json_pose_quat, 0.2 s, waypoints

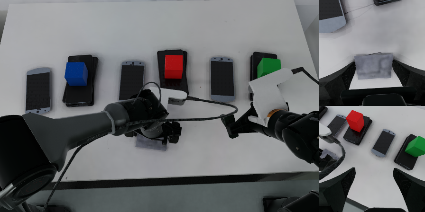R 230 -198 115, 52 21 -82, 38 -93 0, 93. L 212 19 13, 7 -1 -100, -17 -99 0, 92. Camera -13 11 728, 40 -2 -92, -2 -100 1
{"right": {"position": [0.230, -0.198, 0.115], "rotation": [0.056, -0.938, -0.183, -0.291], "gripper": 0.093}, "left": {"position": [0.212, 0.019, 0.013], "rotation": [0.002, 0.996, -0.085, 0.034], "gripper": 0.092}}

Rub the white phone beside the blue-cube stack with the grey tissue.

{"right": {"rotation": [0.055, -0.937, -0.183, -0.291], "gripper": 0.094}, "left": {"position": [0.211, 0.020, 0.030], "gripper": 0.094}}
